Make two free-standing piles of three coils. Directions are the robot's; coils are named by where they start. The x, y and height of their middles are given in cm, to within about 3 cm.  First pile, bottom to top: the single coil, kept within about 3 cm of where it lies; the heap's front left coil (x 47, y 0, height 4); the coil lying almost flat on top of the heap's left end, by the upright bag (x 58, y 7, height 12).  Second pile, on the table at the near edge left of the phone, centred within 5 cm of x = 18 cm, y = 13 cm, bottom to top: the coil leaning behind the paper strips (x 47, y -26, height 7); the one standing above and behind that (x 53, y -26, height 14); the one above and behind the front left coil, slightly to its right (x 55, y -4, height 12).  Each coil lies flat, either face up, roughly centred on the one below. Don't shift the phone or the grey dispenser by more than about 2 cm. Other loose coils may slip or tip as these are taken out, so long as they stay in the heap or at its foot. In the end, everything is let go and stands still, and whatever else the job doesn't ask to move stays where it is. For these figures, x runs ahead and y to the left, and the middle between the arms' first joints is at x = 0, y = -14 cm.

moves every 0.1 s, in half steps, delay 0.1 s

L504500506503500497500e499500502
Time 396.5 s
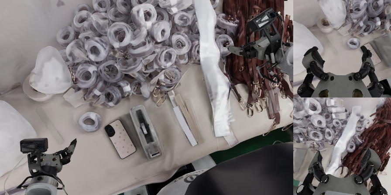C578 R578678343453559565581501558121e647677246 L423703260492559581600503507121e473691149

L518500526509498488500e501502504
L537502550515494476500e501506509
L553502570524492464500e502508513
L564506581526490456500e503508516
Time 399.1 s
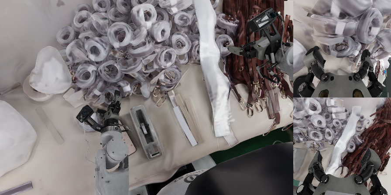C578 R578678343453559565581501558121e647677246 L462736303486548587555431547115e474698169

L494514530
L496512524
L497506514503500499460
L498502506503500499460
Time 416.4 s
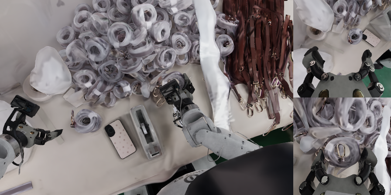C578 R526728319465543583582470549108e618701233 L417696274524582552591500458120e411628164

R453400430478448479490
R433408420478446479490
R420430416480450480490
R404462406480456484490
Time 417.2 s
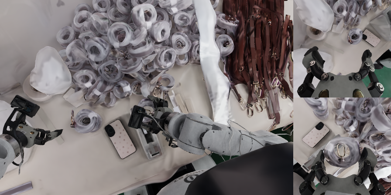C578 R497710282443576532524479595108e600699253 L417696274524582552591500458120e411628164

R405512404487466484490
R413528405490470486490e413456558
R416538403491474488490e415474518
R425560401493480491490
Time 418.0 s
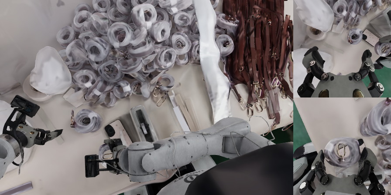C578 R462730239449586501490493599107e569692258 L417696274524582552591500458120e411628164

R452574416498492495490
R467554439497496497490
R478538456497498497490
R490518479
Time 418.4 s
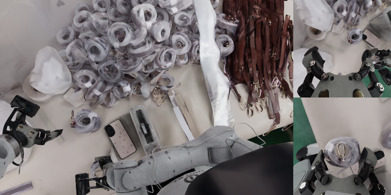C578 R455740228451587498486495599107e561691253 L417696274524582552591500458120e411628164

R497506490
hold
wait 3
R501516498497498503490
R501530498494498504490
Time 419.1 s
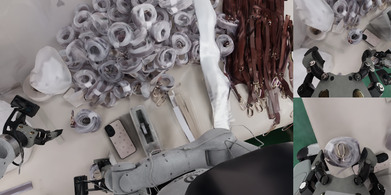C578 R454742225450586496485495599107e560691251 L417696274524582552591500458120e411628164

R506536502495500502490
R504532501
R504524501
R504522499
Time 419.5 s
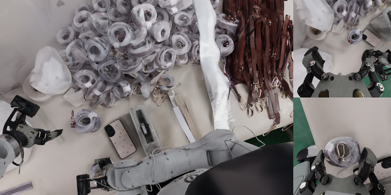C578 R454748226449586494485497599107e562693250 L417696274524582552591500458120e411628164

R502512501500500500514
R502506501500500500514
R502502501500500500512
hold
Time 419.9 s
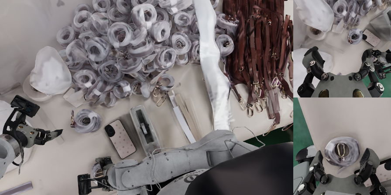C578 R454749226448586494485497599119e562693250 L417696274524582552591500458120e411628164

hold
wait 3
R508486501
R516470502
R532440512
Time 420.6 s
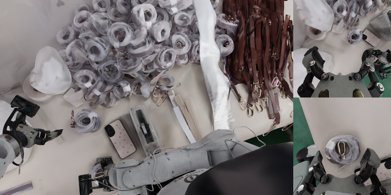C578 R456748225449586494484498599119e564693251 L417696274524582552591500458120e411628164

R545418523501502503500
R551404548502506507500
R552400568503506510500
R553400581505508510500
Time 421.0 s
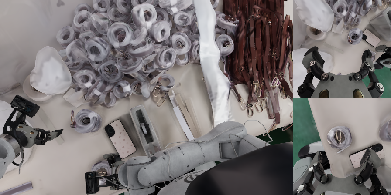C578 R465732231447585496486496599119e571693258 L417696274524582552591500458120e411628164

R553400581507508511500e552468572
R560412586507510511500e564462574
R566420594510510512500
R577442598512512515500
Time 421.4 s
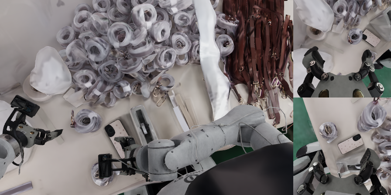C578 R479713250440580503493491599119e587688271 L417696274524582552591500458120e411628164

R583458600510514519500
R590478603510516519500e645466517
R593488602512516519500e651460500
R594492604513518517500
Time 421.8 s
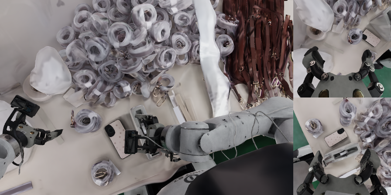C578 R495706270430570516505482598119e613681274 L417696274524582552591500458120e411628164

R595494603513518517500
R595496601513516517500
R597498601511516517500
R591502606510518519500
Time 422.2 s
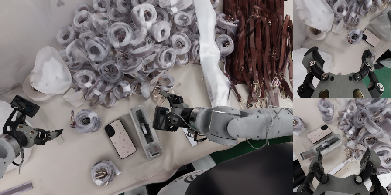C578 R511704288424558528517476596119e636672269 L417696274524582552591500458120e411628164

R585506612513520517500
R571518621511520517500
R555524629511518517500
R534530623511518517500e493524491
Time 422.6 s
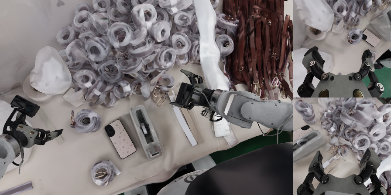C578 R525705310420544542532472590119e649662262 L417696274524582552591500458120e411628164

R517532612510516514500e477544498
R504528578505510510500
R501518556504508508500
R499506527502504505500
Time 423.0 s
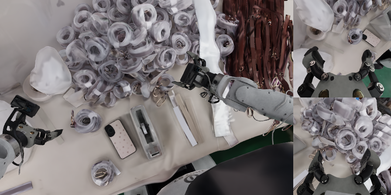C578 R528711329421534551542470586119e646667262 L417696274524582552591500458120e411628164

R500500513
R499496504
R499496504
R499496504
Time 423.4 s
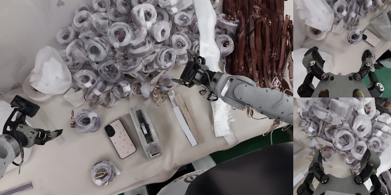C578 R528711331421533552543470585119e645668262 L417696274524582552591500458120e411628164

R499496504
R499496502
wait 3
R490504511499500502500
R478508520499498504500
R461514531498498506500
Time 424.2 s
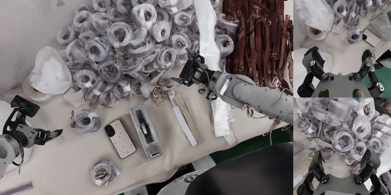C578 R527711333421532552544471585119e643670263 L417696274524582552591500458120e411628164

R450520537498498506500
R455518530
R467514522
R476512515
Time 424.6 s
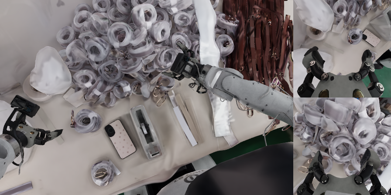C578 R518714339419530551544473586119e635676267 L417696274524582552591500458120e411628164

R479512511
R489508507499500497460
R496504501501500498460
R501502498500498500462
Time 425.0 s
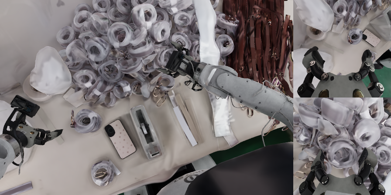C578 R515716341419530551544472586094e632678268 L417696274524582552591500458120e411628164

R500502500500500500477
R500502500498500499477
R501502498500500500477
hold
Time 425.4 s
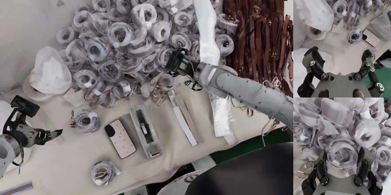C578 R515716341419530551543473586094e632678268 L417696274524582552591500458120e411628164

hold
hold
hold
R506492496
R511482493
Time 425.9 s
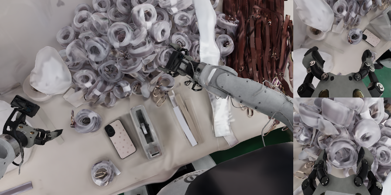C578 R515715341419530551543472586094e632677268 L417696274524582552591500458120e411628164

R521462489
R529446485
R519454466498498495490
R506468449495494492490
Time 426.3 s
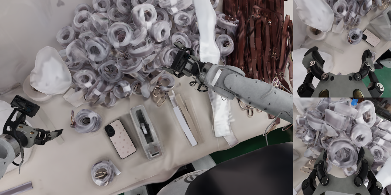C578 R519708338419531550543472586094e637674267 L417696274524582552591500458120e411628164

R488476415492490487490
R481480393490488479490
R467484373487482476490
R464484372487482476490
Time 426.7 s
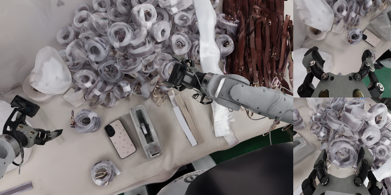C578 R518705320421545542533473590094e640670267 L417696274524582552591500458120e411628164

R450486375487484478490
R435490374487482478490e430548522
R423496383489482479490e403560526
R415500388488482481490
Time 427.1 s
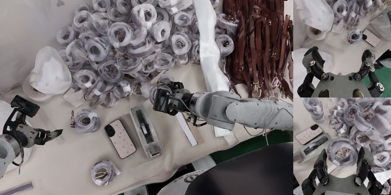C578 R506706293429565527517478596094e628676271 L417696274524582552591500458120e411628164

R413504389488484481490
R414506392489484479490
R414508392487482478490
R415508395489484479490
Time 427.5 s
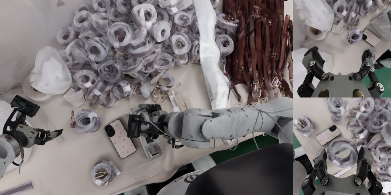C578 R492708274436576515505485599094e606683276 L417696274524582552591500458120e411628164

R417518395489486479490e365484515
R417526395490486481490e371472509
R422542406494486483490
R425552407494488483490
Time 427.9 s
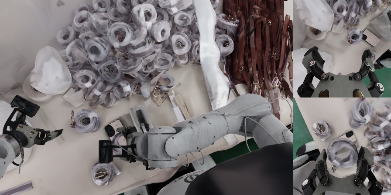C578 R476712253447585502494493600094e579682276 L417696274524582552591500458120e411628164

R428566410493492485490
R428572410494492487490e411486459
R436570419495494490490e421480461
R443562435497494490490
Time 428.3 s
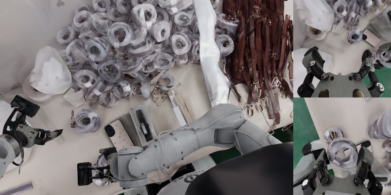C578 R460727233456590495487499599094e560681267 L417696274524582552591500458120e411628164

R460546453496496492490
R474532465498498495490
R487516483
R495504492e492492499
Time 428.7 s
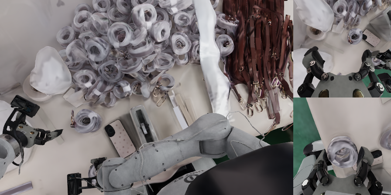C578 R454734227459591493486501599094e552679261 L417696274524582552591500458120e411628164

Re496492505
hold
hold
hold
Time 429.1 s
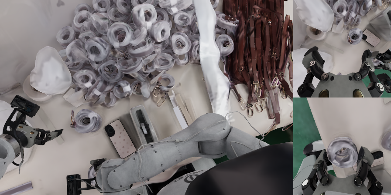C578 R453734226459591493485501599094e550679261 L417696274524582552591500458120e411628164

R500514500501500496490
R500528500505500493490
R501532498504498495490
R499528496503498497490
R500524500
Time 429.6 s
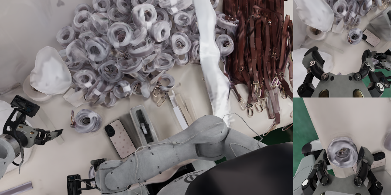C578 R453739226462592495485499599094e549679259 L417696274524582552591500458120e411628164

R501520498
R503512499500500500527
R503506499500500500527
R500502500500500500522
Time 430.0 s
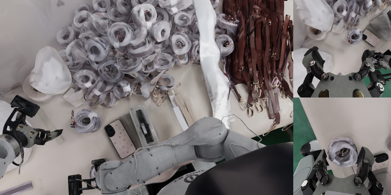C578 R453741226463593495485499599106e549679258 L417696274524582552591500458120e411628164

R500502500500500500506e497494508
Re497494508
hold
hold
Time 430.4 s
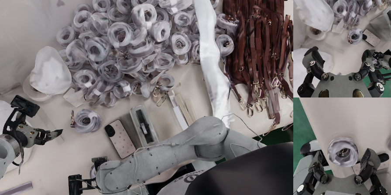C578 R453742226462593495485499599119e549678259 L417696274524582552591500458120e411628164

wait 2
R506482500
R515466501
R530436511
R542412519499502502500
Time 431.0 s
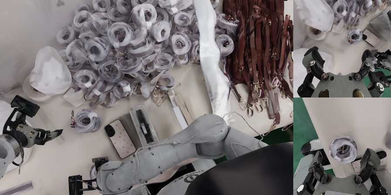C578 R456737226463593495485499599119e551677262 L417696274524582552591500458120e411628164

R552400544499506508500
R562400563498508512500e563460591
R569406578498510512500e576450596
R570406583500510513500
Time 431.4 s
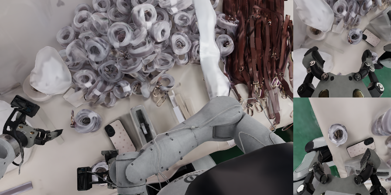C578 R467719235458591495490501600119e561673275 L417696274524582552591500458120e411628164

R579420586500512511500 L512504509502500501500
R586432586500512511500e612460562 L523508519506498502500
R595452590500514511500e630458552 L550518537511498504500
R599462596502514511500 L567526550515496505500
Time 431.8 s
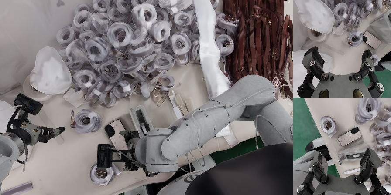C578 R483704251451587498498501600120e581666288 L419696278522581555591503459120e411629166

R604476593500516511500 L592534563520498503500
R603480591500516511500 L598538570522496504500
R606486590500516511500e661472473 L606540571522496504500
R606484590500516511500e658464457 L606538571523496506500
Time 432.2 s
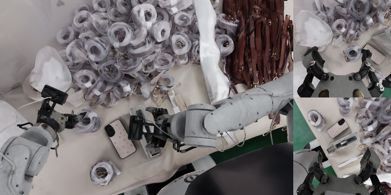C578 R506698272443582505509501600120e614660288 L437703293514571569593515466120e411641175

R601486586502514507500 L606538572523496506500
R593486578502514507500 L607540573522496504500
R567490556500512506500 L596536565518496502500e540596566
R548494539501508504500 L583536558516496502500e545584557
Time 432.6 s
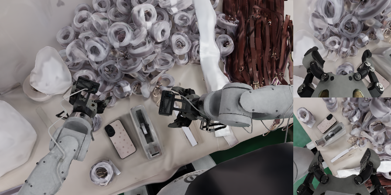C578 R521696286440579510517501599120e636655280 L455709307508560580593525472120e414656186

R522498515 L557526542512496502500
R509500505 L539520527508498501500
L515512512
L506506502
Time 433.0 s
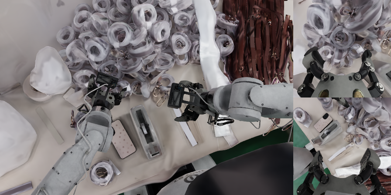C578 R526695290439578512520501598120e642652276 L465713314506553585593528476120e420667194

L498504499
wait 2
L498510512501500496500
L497516525506502489500
L497526544509502488500
